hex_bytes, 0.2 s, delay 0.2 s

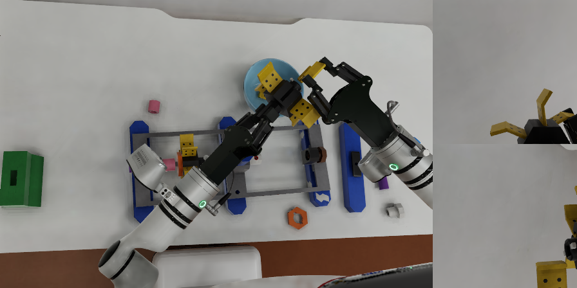R 240 492 231, -75 -7 66, -66 23 -72, 30. L 175 562 187, 65 -22 72, 24 -85 -48, 22. Camera 892, 16 96 23, 99 -17 0

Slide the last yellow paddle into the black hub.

7F87FF805800800800971800800800800800800FFF
